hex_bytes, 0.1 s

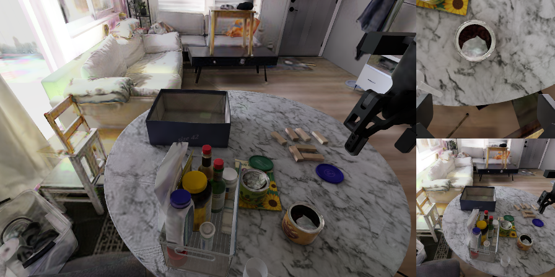R 282 208 251, -1 100 0, 99 1 11, 85. Camera 518, 2 62 79, 100 -3 0

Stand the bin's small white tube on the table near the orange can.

8EF5F695A8667F0621004
